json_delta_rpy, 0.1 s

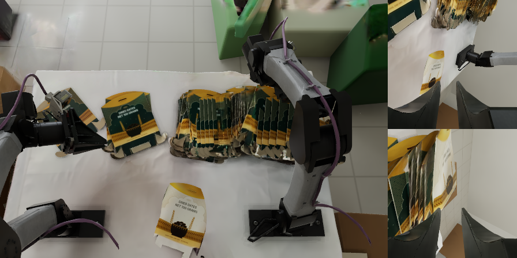R 340 -369 144, 10 -82 -56, -3 -56 83, 27. L 201 199 159, 27 -83 -49, 15 -47 87, 20. Camera -32 -33 898, 34 -2 -94, 0 -100 2

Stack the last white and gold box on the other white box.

{"right": {"grip": 0.30}, "left": {"position": {"x": 0.4, "y": 0.6, "z": 0.4}, "rotation": {"roll": 0.1, "pitch": 0.2, "yaw": 0.1}}}
